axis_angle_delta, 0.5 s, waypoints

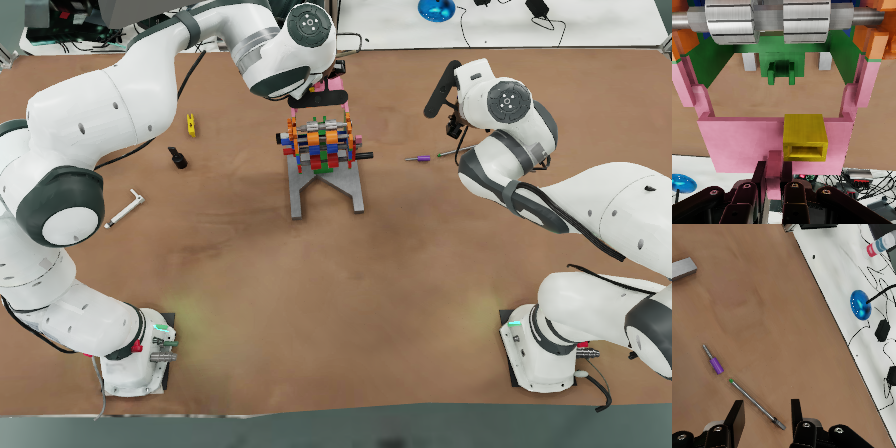R 483 -298 325, 60 -3 -80, 71 -44 55, 42. L 541 44 373, 46 2 -89, -8 100 -3, 13. Camera -177 3 1172, 39 0 -92, -1 -100 0

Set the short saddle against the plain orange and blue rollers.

right position: 11.0 -15.7 -7.6; rotation: 0.00 0.99 -0.17 21.0; gripper: 4.2
left gripper: 0.0
